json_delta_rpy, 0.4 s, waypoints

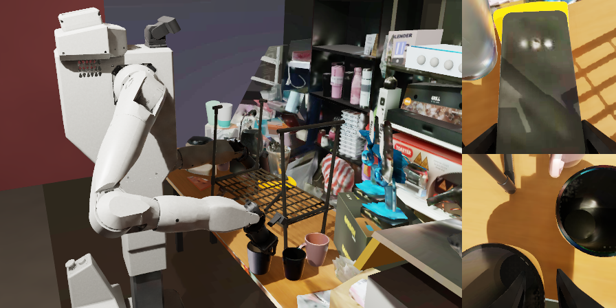R 356 -441 98, 48 18 -86, 20 -98 -9, 28. L 668 251 53, 63 -21 -75, -30 -95 1, 71. Camera -277 -1634 946, 36 87 -34, 93 -38 0

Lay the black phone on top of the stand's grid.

{"right": {"position": {"x": -6.2, "y": -2.0, "z": 13.9}, "rotation": {"roll": 0.3, "pitch": 0.0, "yaw": -0.3}, "grip": 0.32}, "left": {"position": {"x": -11.7, "y": 2.3, "z": 8.4}, "rotation": {"roll": 0.1, "pitch": -0.1, "yaw": -0.7}, "grip": 0.55}}
